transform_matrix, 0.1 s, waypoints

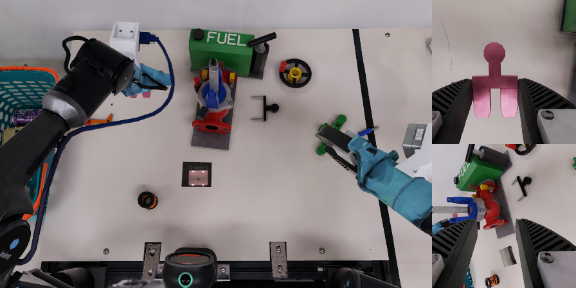R 259 -210 200, 68 44 -58, -29 -56 -77, 39. L 425 159 105, 39 5 -92, -2 -100 -6, 47. Camera 106 -15 709, 28 1 -96, 0 -100 -1
right matrix: 0.667 -0.294 0.685 0.259 -0.699 -0.564 0.439 -0.210 0.257 -0.772 -0.582 0.200; gripper: 0.039
left matrix: 0.921 -0.015 0.390 0.425 -0.039 -0.998 0.052 0.159 0.388 -0.063 -0.920 0.105; gripper: 0.047

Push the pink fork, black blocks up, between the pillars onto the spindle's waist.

right matrix: 0.668 -0.288 0.686 0.259 -0.697 -0.565 0.442 -0.209 0.260 -0.773 -0.578 0.201; gripper: 0.038
left matrix: 0.831 -0.215 0.513 0.378 -0.258 -0.966 0.014 0.151 0.493 -0.144 -0.858 0.129; gripper: 0.003
